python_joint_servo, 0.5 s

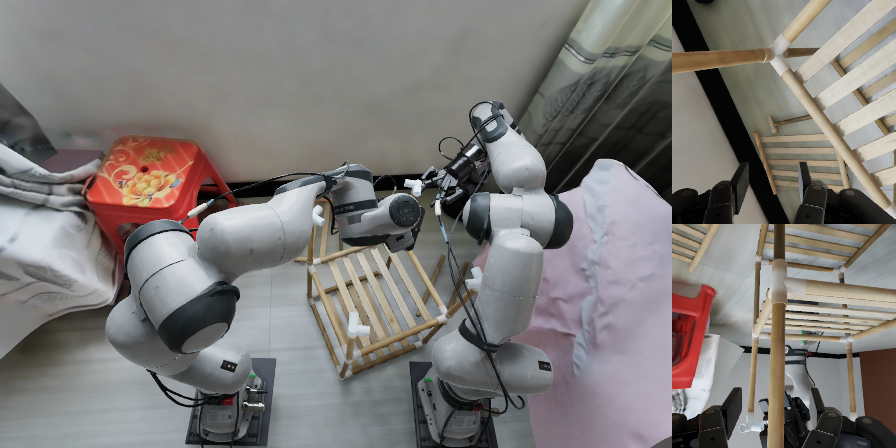R joints -6 42 -12 -76 47 57 36, 526 -267 433, -58 74 -35, -79 -61 3, 60. L joints -15 -1 -39 -125 35 133 30, 415 -94 452, 48 6 -87, -84 31 -44, 46. Camera -170 26 1345, 54 0 -84, 2 -100 2
right.servo_j([-0.100, 0.731, -0.207, -1.335, 0.816, 1.001, 0.636])
right.gripper.move(0.060)
left.servo_j([-0.257, -0.018, -0.674, -2.181, 0.612, 2.329, 0.529])
left.gripper.move(0.046)

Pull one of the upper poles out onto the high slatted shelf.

left.servo_j([-0.309, 0.137, -0.704, -2.143, 0.787, 2.399, 0.607])
